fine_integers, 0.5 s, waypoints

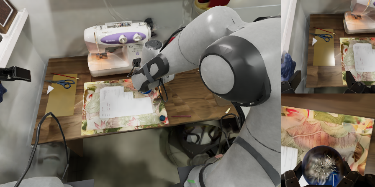R 509 -111 48, 10 2 -100, 15 -99 -1, 79. L 352 354 392, 48 -2 -88, -2 -100 1, 88. Camera -18 6 817, 54 -9 -84, -13 -99 3
50923,-11138,4766,-31117,-2359,-1517,7911,35164,35393,39208,30291,-210,7715,8831

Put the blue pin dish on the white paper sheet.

47549,5594,4849,-31267,-2251,-1666,3867,35164,35393,39213,30290,-210,7717,8840
